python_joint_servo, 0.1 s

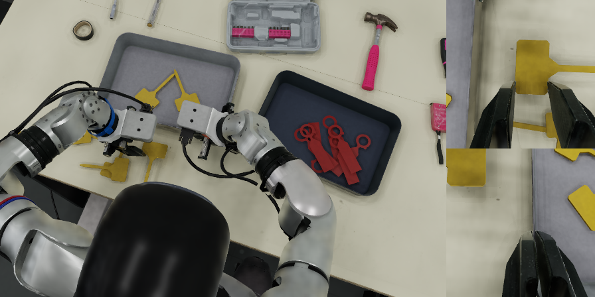R joints -68 -12 74 42 28 18 40, 304 85 36, 5 64 -77, 99 5 10, 3. L joints -30 62 -39 1 -11 18 -63, 244 169 47, 5 -48 -88, -99 -12 0, 28. Camera 15 -63 925, 29 9 -95, 30 -95 0
right.servo_j([-1.194, -0.215, 1.289, 0.729, 0.489, 0.312, 0.694])
right.gripper.move(0.003)
left.servo_j([-0.529, 1.082, -0.673, 0.024, -0.195, 0.315, -1.096])
left.gripper.move(0.028)

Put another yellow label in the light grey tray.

right.gripper.move(0.000)
left.servo_j([-0.555, 1.095, -0.651, -0.001, -0.226, 0.390, -1.103])
left.gripper.move(0.000)
